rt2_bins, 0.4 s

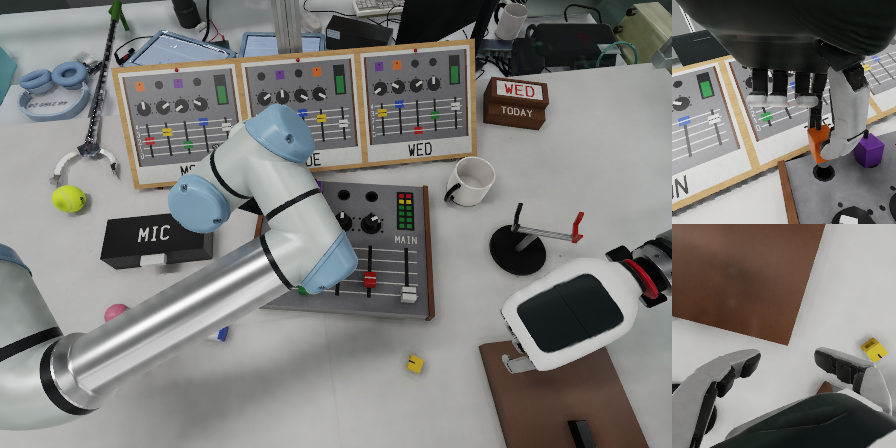R 208 -320 149, 0 0 -100, -26 97 0, 46, tips 29 101 207, 30 160 208, 11 102 144, -14 105 142, -31 108 141. L 632 54 103, 0 1 -100, 98 -19 0, 25, tips -29 99 211, -31 139 211, -14 98 148, 10 103 143, 26 109 141. Camera 157 -4 779, 46 -5 -89, -12 -99 0

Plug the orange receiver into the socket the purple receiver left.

0 128 128 128 128 128 128 111 128 128 128 128 128 128 128 128 128 128 128 128 128 128 128 127 128 128 129 128 128 224 128 128 128 128 128 128 128 128 128 128 128 128 128 128 128
